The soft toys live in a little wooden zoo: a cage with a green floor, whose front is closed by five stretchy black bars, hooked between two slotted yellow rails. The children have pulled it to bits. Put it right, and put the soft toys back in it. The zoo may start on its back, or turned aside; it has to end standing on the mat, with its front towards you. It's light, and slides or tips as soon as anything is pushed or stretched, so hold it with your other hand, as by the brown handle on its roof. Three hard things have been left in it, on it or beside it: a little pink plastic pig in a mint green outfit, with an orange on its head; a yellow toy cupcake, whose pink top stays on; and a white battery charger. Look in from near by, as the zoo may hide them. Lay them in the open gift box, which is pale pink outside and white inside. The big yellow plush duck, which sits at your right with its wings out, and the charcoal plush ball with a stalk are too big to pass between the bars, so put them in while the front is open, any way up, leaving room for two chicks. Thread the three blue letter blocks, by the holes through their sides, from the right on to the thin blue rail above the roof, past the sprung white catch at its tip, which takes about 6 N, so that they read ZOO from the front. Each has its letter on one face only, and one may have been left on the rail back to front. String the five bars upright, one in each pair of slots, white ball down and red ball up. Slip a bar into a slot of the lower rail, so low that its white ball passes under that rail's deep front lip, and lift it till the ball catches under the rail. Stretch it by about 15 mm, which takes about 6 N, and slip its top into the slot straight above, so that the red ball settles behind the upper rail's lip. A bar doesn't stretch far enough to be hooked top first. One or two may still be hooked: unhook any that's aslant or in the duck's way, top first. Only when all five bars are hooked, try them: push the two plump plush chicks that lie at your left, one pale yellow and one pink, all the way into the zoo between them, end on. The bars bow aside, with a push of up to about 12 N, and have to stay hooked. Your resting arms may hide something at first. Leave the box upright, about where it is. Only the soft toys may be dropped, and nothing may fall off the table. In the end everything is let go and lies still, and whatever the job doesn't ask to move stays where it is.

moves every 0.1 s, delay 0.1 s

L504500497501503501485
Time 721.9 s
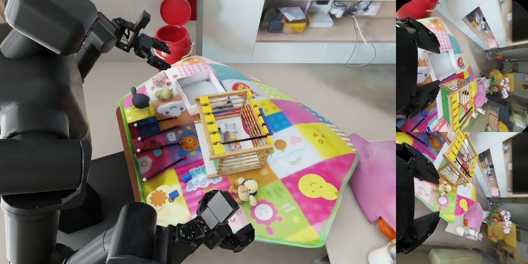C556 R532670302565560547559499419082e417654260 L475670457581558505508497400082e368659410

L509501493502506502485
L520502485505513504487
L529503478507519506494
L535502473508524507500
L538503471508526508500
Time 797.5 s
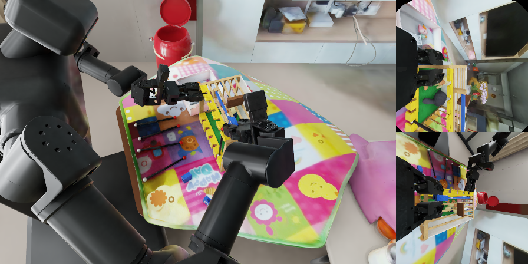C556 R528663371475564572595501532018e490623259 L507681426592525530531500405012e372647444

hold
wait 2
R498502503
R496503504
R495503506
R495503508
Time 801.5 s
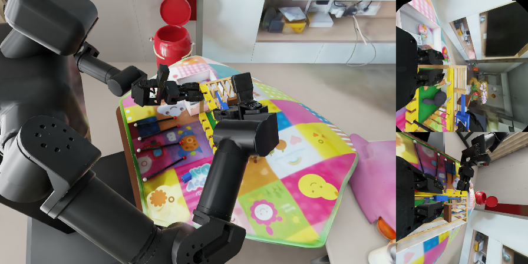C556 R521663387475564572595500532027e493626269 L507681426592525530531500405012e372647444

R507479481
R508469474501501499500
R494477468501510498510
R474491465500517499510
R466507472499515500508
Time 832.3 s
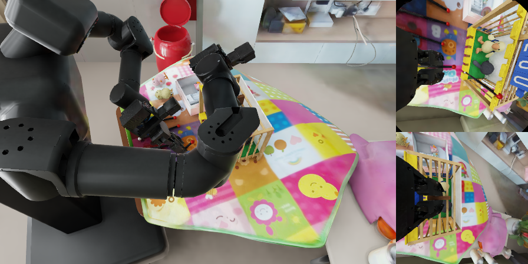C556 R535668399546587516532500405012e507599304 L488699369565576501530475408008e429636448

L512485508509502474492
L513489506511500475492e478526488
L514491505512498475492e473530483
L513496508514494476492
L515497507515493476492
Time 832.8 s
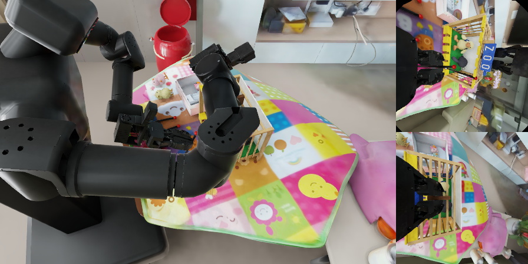C556 R535668399546587516532500405012e507599304 L495692373592535515522484404008e421646442

L516496505515493475492e479529467
L515496506516493475492e474529463
L511501508513492480492
L511500507511493483492
L509499504508495488492e489512474
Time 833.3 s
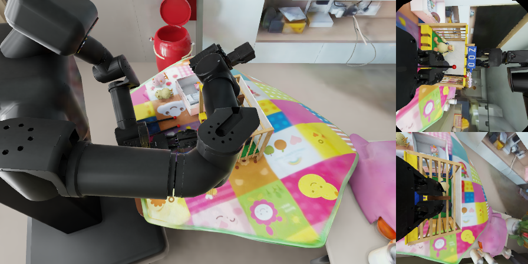C556 R535668399546587516532500405012e507599304 L503689375595489529528498404008e415657426

L505501504505497493492
L502501503502498497492
L502500502e496502497
Le495502499
hold
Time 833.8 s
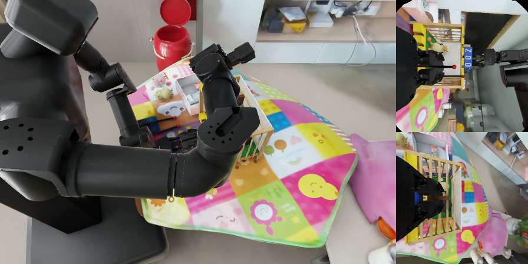C556 R535668399546587516532500405012e507599304 L504689376593482531532500405008e412660420

hold
hold
hold
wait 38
R500501500 L503503501
R500502500 L506505503
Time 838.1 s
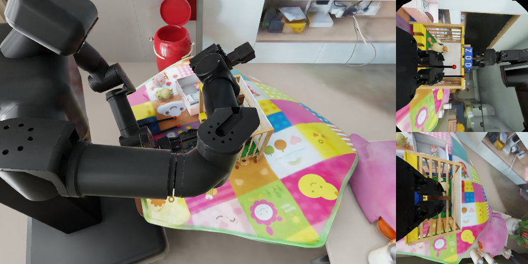C556 R535668399546587516532500405012e508599304 L504690376593482531531500405008e411660419

R499502500 L509503504e491504494
R499503499e501489502 L512502503e488505493
R499503499e501487502 L512503506
R499502499 L513501506
R498502499 L513499504e494502494
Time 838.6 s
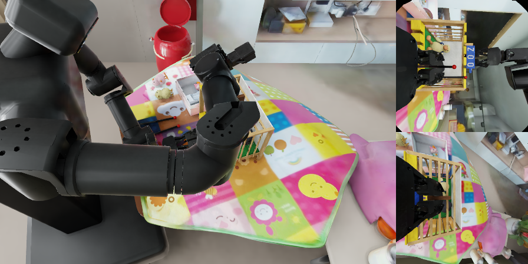C556 R535668399546587516532500405012e508596304 L510691378593482531531500405008e409661417

R499502499 L513499503e492503493
R499502499e500490502 L504495503
R499502499e501488503 L500488501
R499502499 L498480499
R499502499 L497477500e482500511
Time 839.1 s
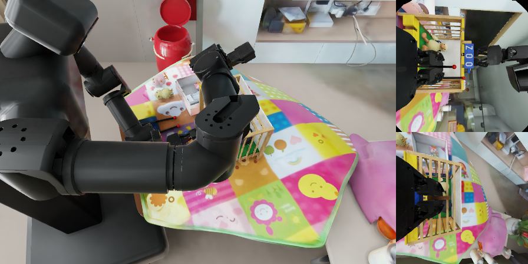C556 R535668399546587516532500405012e508593305 L513685379593482530531501405008e406661417

R499502499 L497477500e481501507
R499502499 L496482501
R499502499e500491502 L497484500
R500502499e500490503 L499483499
R500502499 L503488500498501502492e490500502
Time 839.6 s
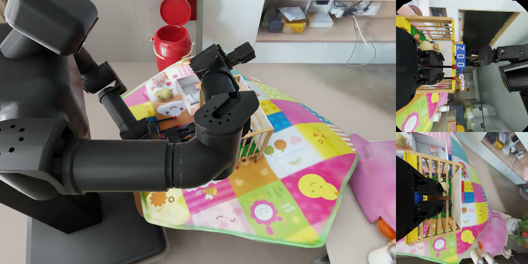C556 R535668399546587516532500405012e508591305 L512678379594483531532501405008e402661421

R500502499 L508493501497501505492e490501502
R499502499 L511494505496500507492
R499502499 L514493505496500509492
R500502499 L512495504496499507492
R499502499e500493502 L510496502497500503492
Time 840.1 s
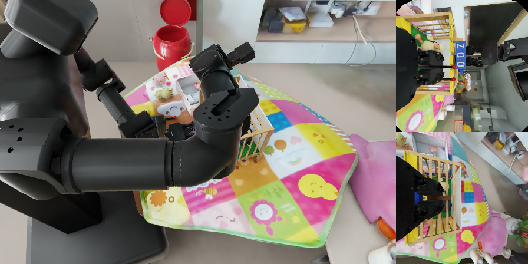C556 R535668399546587516532500405012e508590306 L517678381595499531531501405008e400661423

R499502499e500492503 L505501500
R499502499 L503501500
R499502499 L501500499499500499515
L501498499499499500514
L501498499499499500512
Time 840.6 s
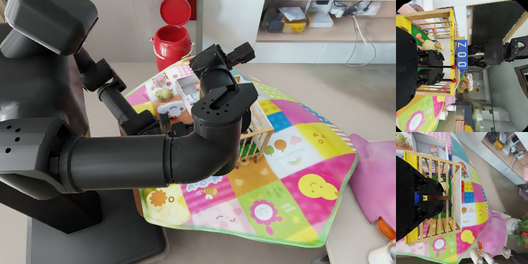C556 R535668399546587516532500405012e508588306 L519679381595500531531501405016e400661423

L500499499499500500505
hold
hold
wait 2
L491500497
L483500494
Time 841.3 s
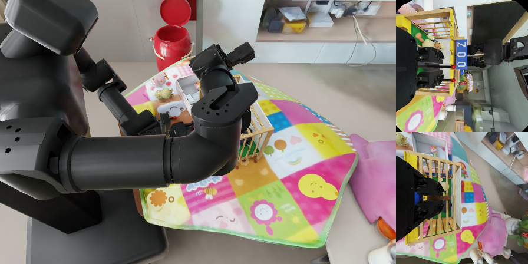C556 R535668399546587516532500405012e508588306 L518679381595500531531500405021e400661423

L478501492
L478501492
L487502496
L495502498e493501496
Le495501496
